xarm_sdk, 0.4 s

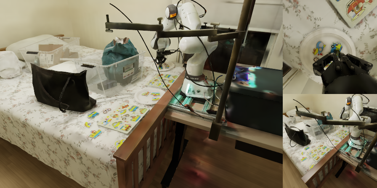R 441 -481 36, -3 -7 -100, 72 69 -7, 11. Camera -228 1201 718, 41 -77 -49, -88 -47 0
arm.set_servo_cartesian([441.4, -480.9, 35.6, -176.0, 1.9, 134.1])
arm.set_gripper_position(104)

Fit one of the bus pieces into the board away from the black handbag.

arm.set_servo_cartesian([437.0, -475.4, 65.5, -176.1, 1.8, 133.1])
arm.set_gripper_position(0)
